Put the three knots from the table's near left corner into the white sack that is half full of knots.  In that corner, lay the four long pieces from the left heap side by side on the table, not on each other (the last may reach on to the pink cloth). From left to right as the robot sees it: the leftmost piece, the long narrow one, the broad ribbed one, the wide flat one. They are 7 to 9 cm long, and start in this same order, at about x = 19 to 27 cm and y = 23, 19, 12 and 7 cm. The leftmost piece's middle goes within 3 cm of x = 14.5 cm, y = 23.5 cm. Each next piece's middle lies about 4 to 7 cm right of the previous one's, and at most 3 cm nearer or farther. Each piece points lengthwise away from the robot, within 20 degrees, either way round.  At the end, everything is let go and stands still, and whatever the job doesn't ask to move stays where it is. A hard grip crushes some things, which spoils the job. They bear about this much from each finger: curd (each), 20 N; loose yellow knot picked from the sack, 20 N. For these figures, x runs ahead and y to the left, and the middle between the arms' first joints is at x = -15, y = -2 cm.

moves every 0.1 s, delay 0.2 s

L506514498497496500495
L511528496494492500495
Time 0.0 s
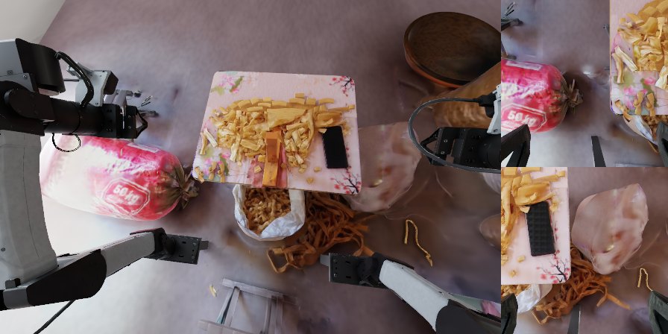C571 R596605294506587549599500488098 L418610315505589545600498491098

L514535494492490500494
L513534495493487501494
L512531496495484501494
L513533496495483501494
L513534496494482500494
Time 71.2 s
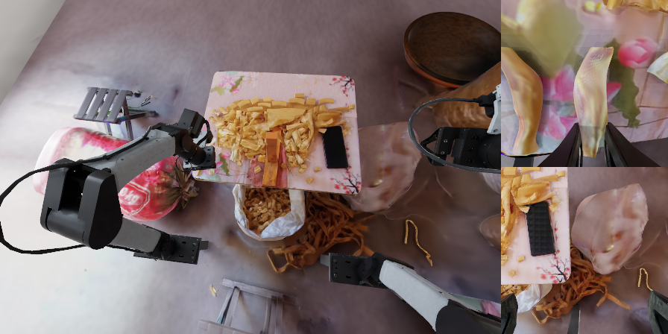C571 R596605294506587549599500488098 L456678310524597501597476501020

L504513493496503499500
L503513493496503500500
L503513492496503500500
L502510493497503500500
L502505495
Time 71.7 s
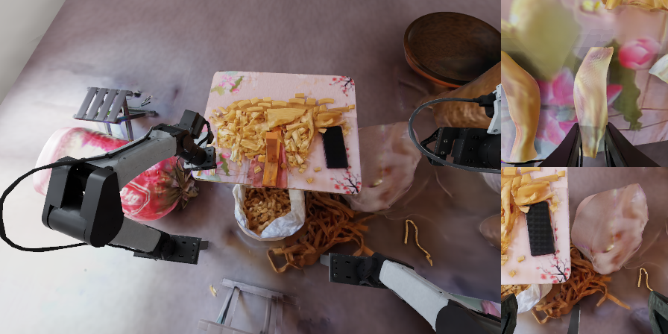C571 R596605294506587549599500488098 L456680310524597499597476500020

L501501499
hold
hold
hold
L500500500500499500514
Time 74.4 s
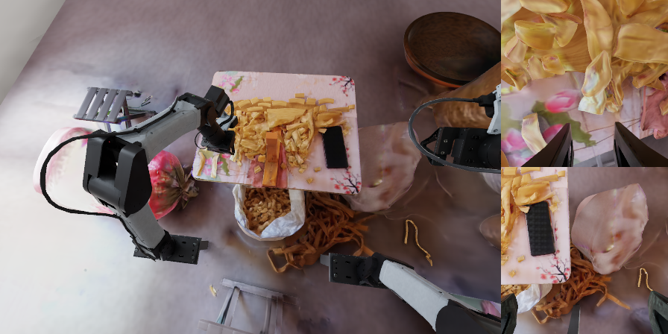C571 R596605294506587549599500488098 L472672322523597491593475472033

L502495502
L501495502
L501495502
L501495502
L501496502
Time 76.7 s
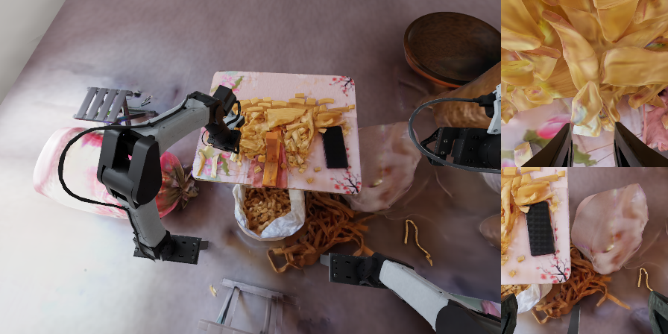C571 R596605294506587549599500488098 L475677324522597490591475465033

L496510498
L496507498
L496507497
L496507497
L495507497
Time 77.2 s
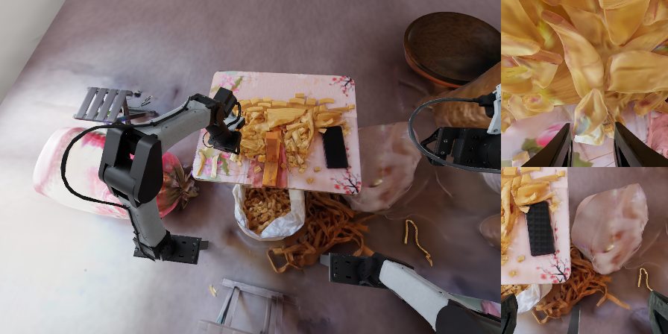C571 R596605294506587549599500488098 L475678324523597490590475465033

L496506497
L497503499
L497503500
L497502499
L497502499
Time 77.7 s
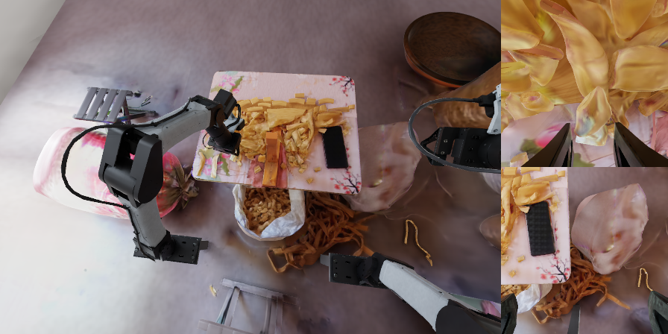C571 R596605294506587549599500488098 L474679323522597489591476465033

L498502499
hold
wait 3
L500499501500500500495
L500499501500500500495
L500499501500500500494
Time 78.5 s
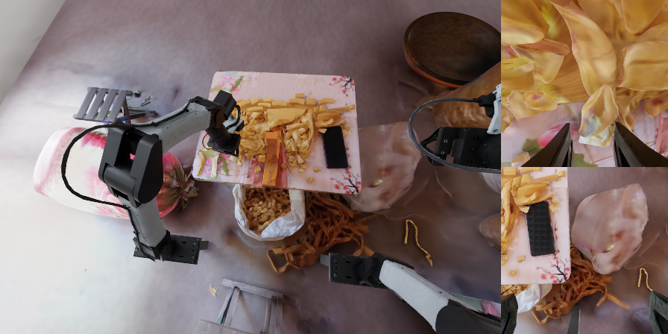C571 R596605294506587549599500488098 L474680323521597489591476466032

L500499502500500500494
L499499502501500500494
L499499502501500501494
L499499502501500501494
L498500502501500501494
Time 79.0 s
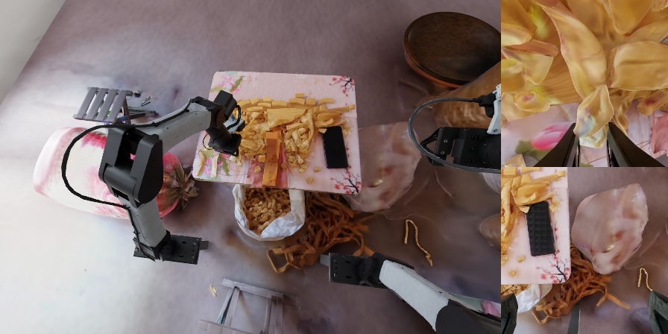C571 R596605294506587549599500488098 L475680323523597488590474465022

L498500502501500501495
L498500502501500501495
L498482502501500501507
L498465502
L498466502
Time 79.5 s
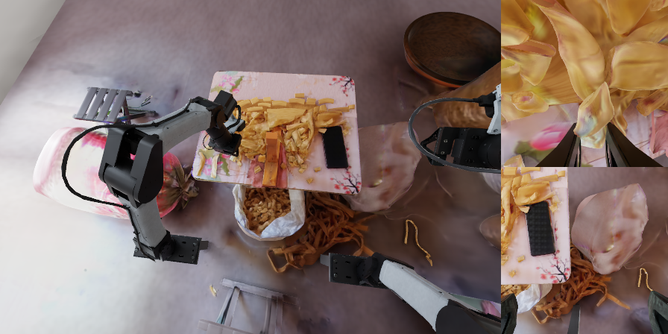C571 R596605294506587549599500488098 L475680323523597488590474465022

L502471499
L502480495
L503483495499500496500
L505483497500500496500
L506483498500500495500
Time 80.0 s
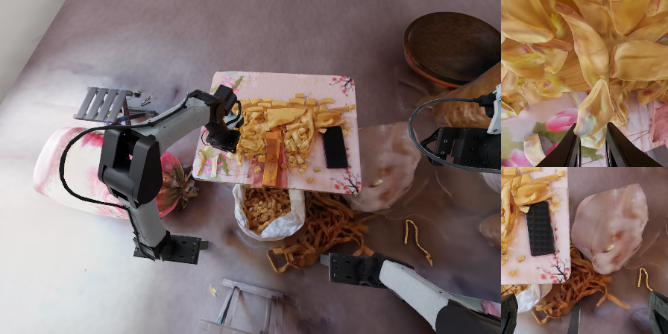C571 R596605294506587549599500488098 L473676324517598489591480465022

L507484500501500495500
L507488501501500495500
L505494500500500496500
L503499499
L502501499
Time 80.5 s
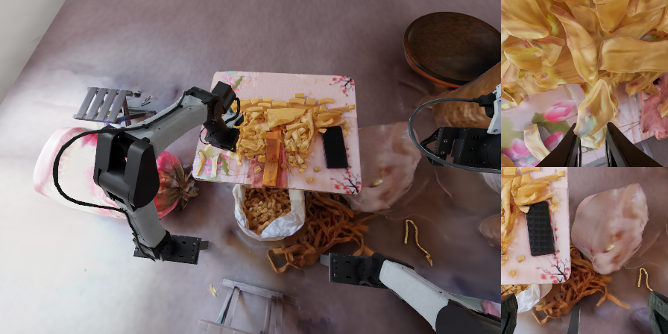C571 R596605294506587549599500488098 L474671324520597490591478464022

hold
L500502500
L499502501
L499502501
L499502501
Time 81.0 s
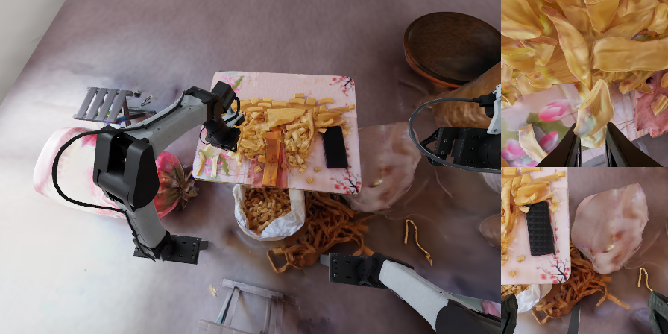C571 R596605294506587549599500488098 L474671323522597489590476465022

L499502500
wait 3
L496502486502495506500
L493502473504491511500
L492501474504491511500
L495502475505490512500
L494506482506489512500
L490511479505488514500
L491509484504490511500
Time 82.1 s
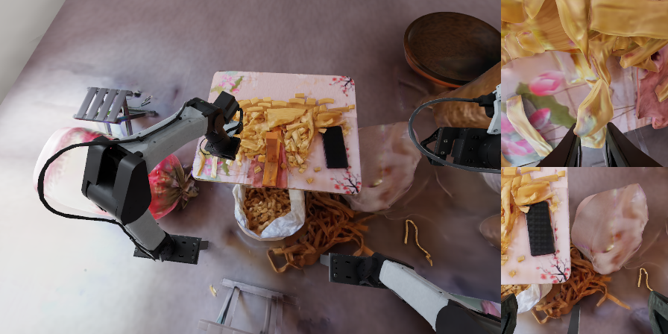C571 R596605294506587549599500488098 L473672314513599493595486471022

L493509493504492508500
L494510499504493506500
L495512498504494506500
L497512497503496505500
L497512496503496505500
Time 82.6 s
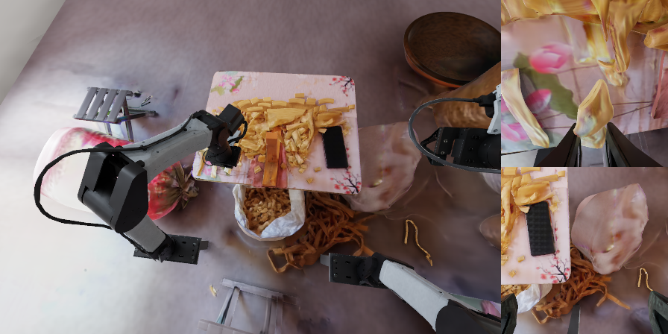C571 R596605294506587549599500488098 L471675310505600496597494478022

L497512497502497505500
L496514496502497505500
L496513496501497505500
L495512495501497505500
L496510496501498505500
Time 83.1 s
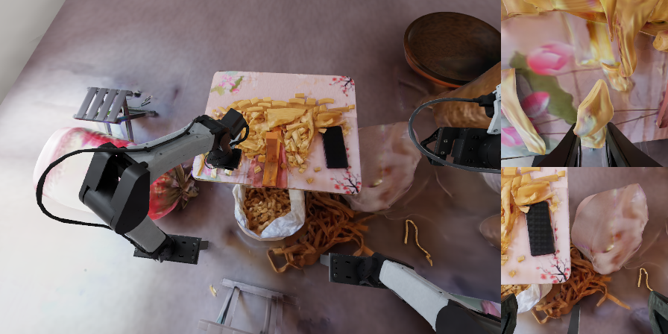C571 R596605294506587549599500488098 L471678309503600498598496480022

L496509496500498505500
L496508496500498505500
L495508496500498504500
L495508496500499504500
L496508496499499504500
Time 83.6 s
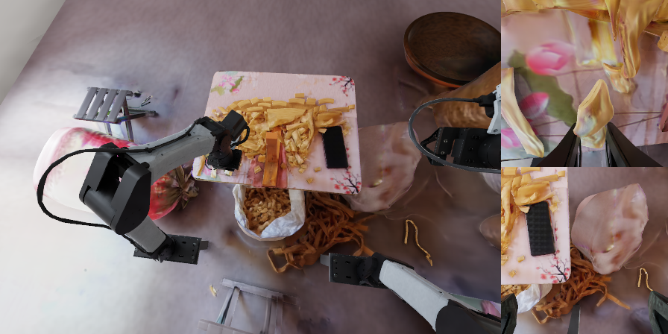C571 R596605294506587549599500488098 L471678309502600499598497481022

L497506498499499503500
L498504499
hold
hold
hold
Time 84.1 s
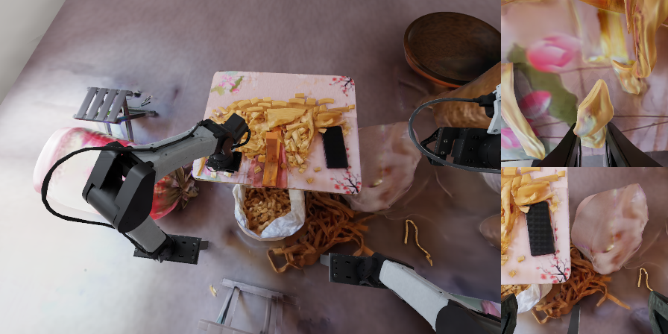C571 R596605294506587549599500488098 L470680308499600498598501482022

hold
L500500500500500500516
L500499500500500500516
L500500500500500500510
hold
hold
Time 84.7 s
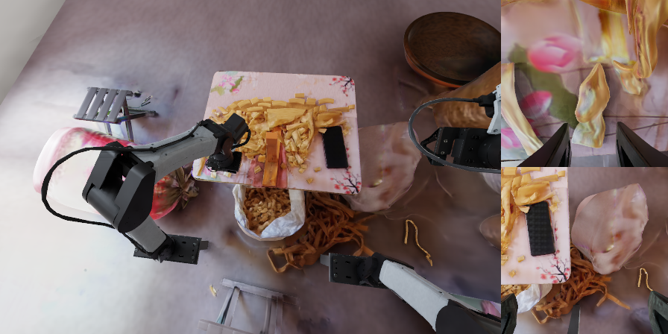C571 R596605294506587549599500488098 L470680308499600498598501482037

hold
L500488500500497500500
L500476500500493500500
L502470502500486500500
L506466507502480499500
L509469511502476498500
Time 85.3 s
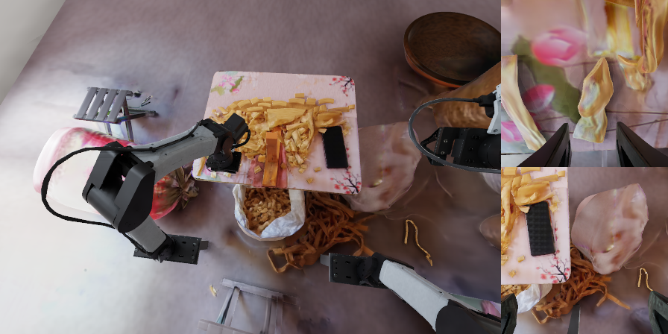C571 R596605294506587549599500488098 L470678308497600496599502487037

L510474512502474499500
L512480514501473499500
L512488514500472500500
L512496513499472501500
L512498512498471501500
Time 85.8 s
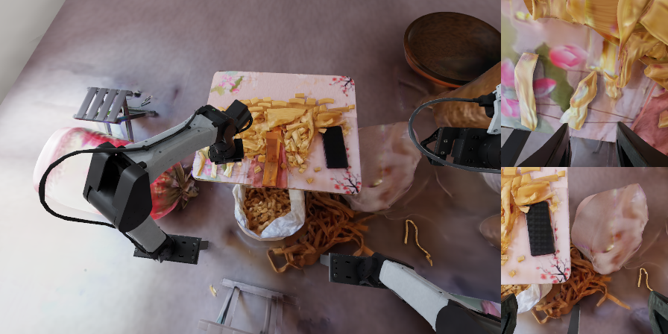C571 R596605294506587549599500488098 L474670314500600500599500517037

L513497513499471500500
L513495515500471500500
L513495515500471500500
L513496515499472500500
L513497514499472501500
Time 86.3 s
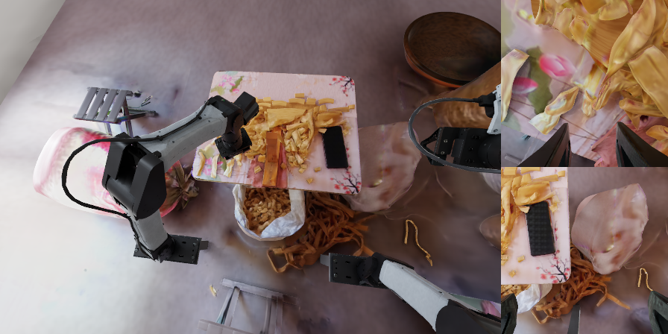C571 R596605294506587549599500488098 L479671319500600499589501546037

L513497513499472501500
L511497512498473501500
L509497510498476501500
L507497508498479501500
L503497503498485501500
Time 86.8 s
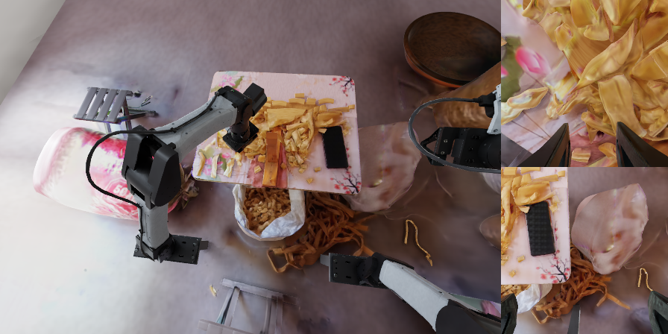C571 R596605294506587549599500488098 L485671327500600500567500574037

L503497502498488501500
L503497502499488501500
L505497505499488501500
L505498505499487501500
L504498504499489501500
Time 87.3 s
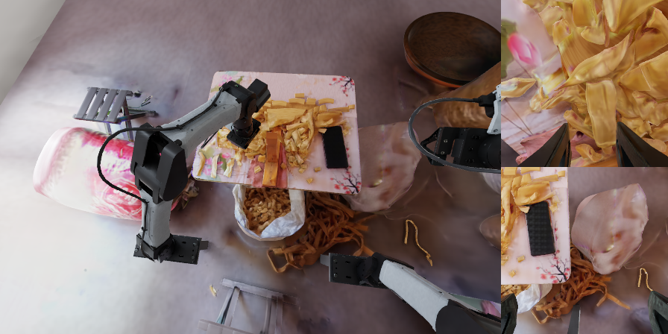C571 R596605294506587549599500488098 L487670329500600499553501585037

L502498501499493501500
L501498499498496501500
L500498498
L500498499
L500498498
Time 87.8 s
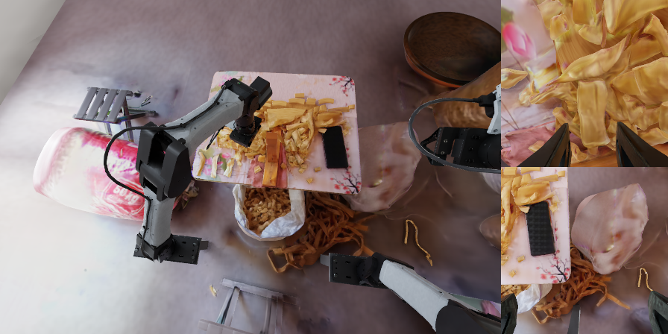C571 R596605294506587549599500488098 L488670331500600499545501589037

L500498498
L500499498
hold
hold
hold
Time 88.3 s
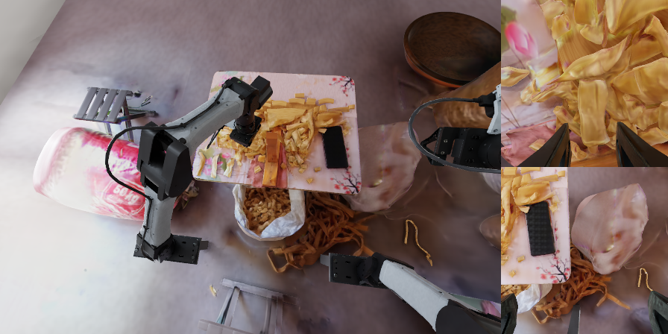C571 R596605294506587549599500488098 L488670330499600498545502589037

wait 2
L501506501
L502511501
L502515501
L502516500
L501516499
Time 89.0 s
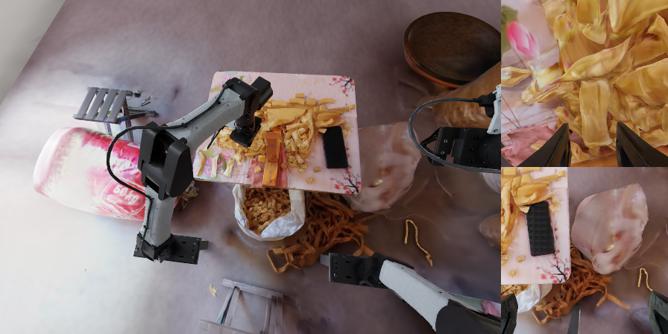C571 R596605294506587549599500488098 L488671330499600498545502589037

L500516499
L501516500
L500516500
L500514500
L500511499
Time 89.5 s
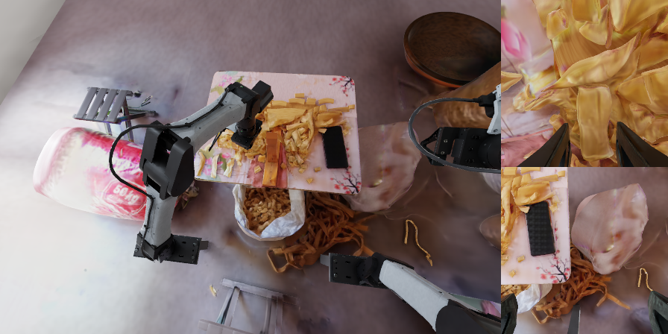C571 R596605294506587549599500488098 L488675330499600498545502589037

L500508499
L500506499
L499506498
L499506498
L499505498
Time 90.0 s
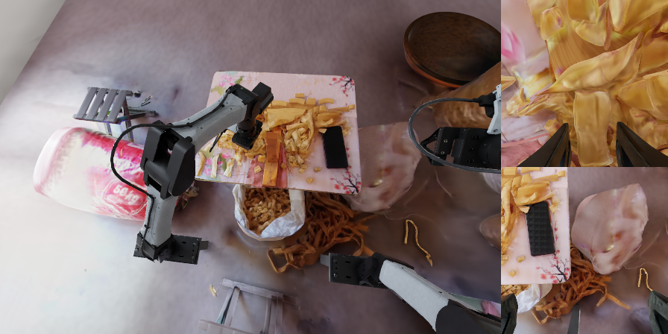C571 R596605294506587549599500488098 L489676331499600498545502589037

L500503499
L500503499
L500503499
L500503499
L500503499
L500503499
L500503499
L500503499
L500502499
L500503499
L500503499500499500495
L500503499500499500495
L499503499500500500494
L499502497499500500494
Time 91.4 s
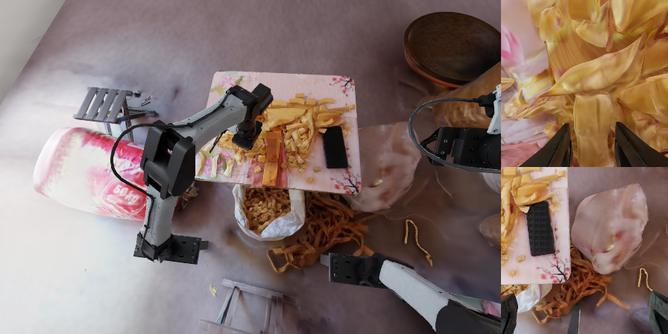C571 R596605294506587549599500488098 L489677331499600499544501590032

L499502497499500501494
L498502495498500501494
L497502495498500501494
L497502494498500501494
L497502494498500501495
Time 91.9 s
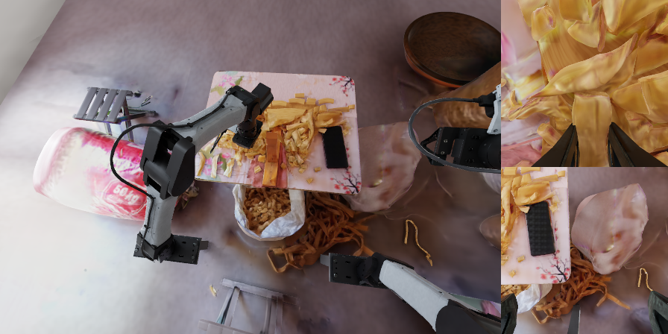C571 R596605294506587549599500488098 L489677332500600501544499590025

L497502495497500501495
L497484494497500502507
L497467494497500502500
L497468495497500502500
L501473501
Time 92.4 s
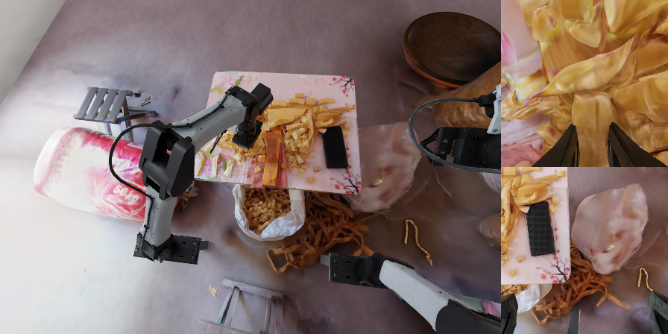C571 R596605294506587549599500488098 L488676330499600498544502590025

L501483502
L501487503
L503487505503500498500
L504487507503500497500
L504489507503500497500
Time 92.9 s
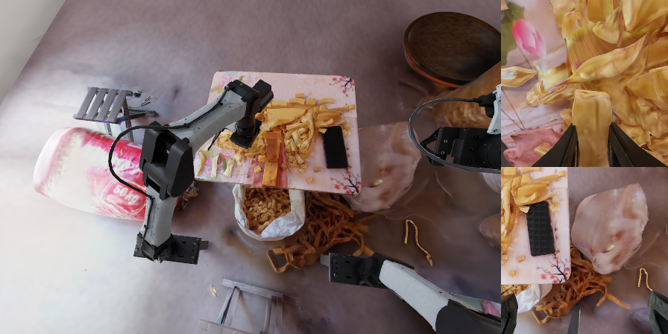C571 R596605294506587549599500488098 L487672329497600496544505589025

L504490506503500498500
L501493503
L500496502
L499497501
L499497501
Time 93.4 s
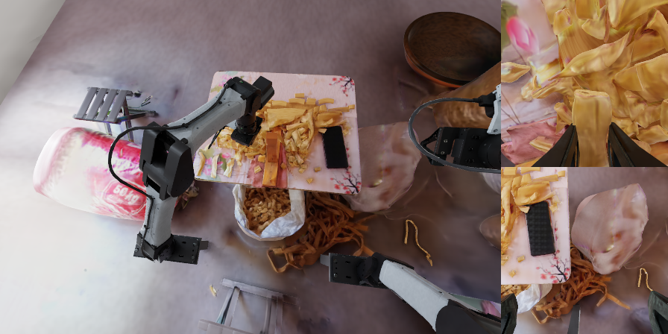C571 R596605294506587549599500488098 L489670330499600497544503590025

L500497501
L500497501
L499497501
L500497501
L500497501
L499498501
L500497501
L500498501
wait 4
L495500496500508500500
L491500492500516500500
L488501487500524500500
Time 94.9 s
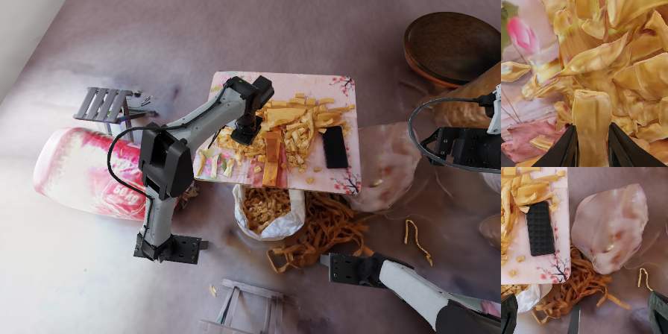C571 R596605294506587549599500488098 L489669330499600498545502589025

L488503486500528500500
L490506487500530500500
L490508487500531500500
L492509486500531500500
L492508486501531500500
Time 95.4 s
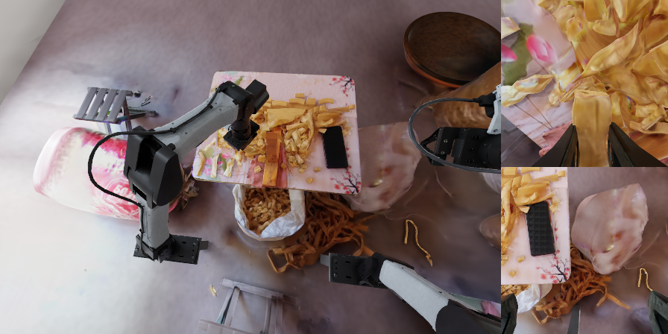C571 R596605294506587549599500488098 L484668324499600498569503572025

L495508486501531499500
L496508485501531499500
L500509484501532499500
L502510483500532500500
L505511483500532500500
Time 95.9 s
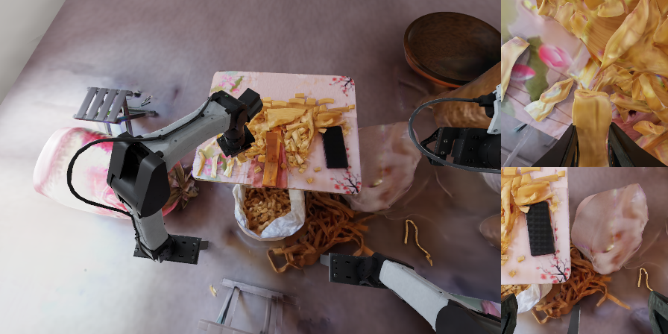C571 R596605294506587549599500488098 L480668318499600498588502548025

L506511484500532500500
L506513484500531499500
L506514485501531499500
L506517487501531499500
L506519489501531499500
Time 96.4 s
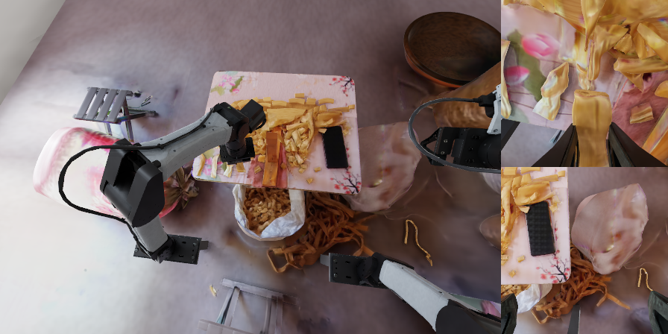C571 R596605294506587549599500488098 L481670310498600498599502510025

L506521494501524499500
L505520498501517499500
L504518500501511499500
L504519500500508500500
L503520499500507500500
